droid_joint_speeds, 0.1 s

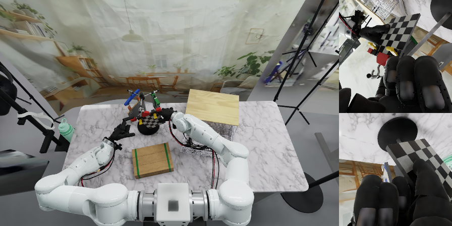R joints -34 -70 18 -71 -16 10 12, 562 87 205, -16 79 -60, -99 -15 7, 5, tips 11 -133 188, 20 -139 178, 11 -119 114, 15 -111 103, 21 -115 96. L joints 46 -14 -6 -96 -15 -30 33, 459 227 266, 12 -97 -19, 99 12 3, 89, tips -75 97 199, -64 211 196, -11 118 119, -7 115 105, 2 117 92. Camera -119 -7 1290, 56 2 -83, -1 -100 -3

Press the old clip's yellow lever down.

[0.00, 0.00, 0.00, 0.00, 0.00, 0.00, 0.00, 1.00, 0.000, 0.000, 0.000, 0.000, 0.000, 0.000, 0.000, 0.000, 0.000, 0.000, 0.000, 0.000, 0.000, 0.000, 0.000, 0.10, -0.07, 0.06, -0.08, 0.14, 0.09, 0.19, 0.00, 0.000, 0.000, 0.000, 0.000, 0.000, 0.000, 0.000, 0.000, 0.000, 0.000, 0.000, 0.000, 0.000, 0.000, 0.000]
